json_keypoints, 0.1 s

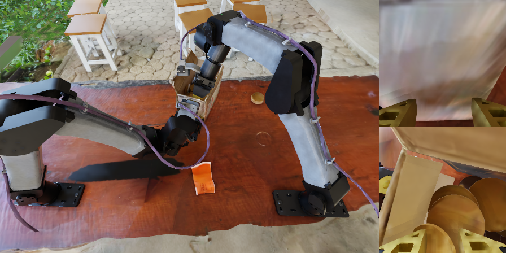R 332 -55 114, -31 42 -85, 94 -3 -35, 22. L 277 -45 64, 88 -34 -33, -37 -93 -2, 43. Camera -91 -58 552, 55 4 -84, 4 -100 -2
{"right": {"points": [369.5, -105.1, 216.6, 312.8, -54.1, 121.6, 352.2, -55.2, 106.9]}, "left": {"points": [171.6, -4.4, 103.4, 265.8, -74.5, 63.4, 288.8, -16.3, 64.7]}}

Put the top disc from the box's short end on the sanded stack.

{"right": {"points": [363.8, -108.2, 231.5, 307.5, -52.4, 139.1, 346.2, -53.1, 124.3]}, "left": {"points": [173.6, -3.4, 104.2, 268.0, -73.7, 64.7, 291.1, -14.5, 65.8]}}
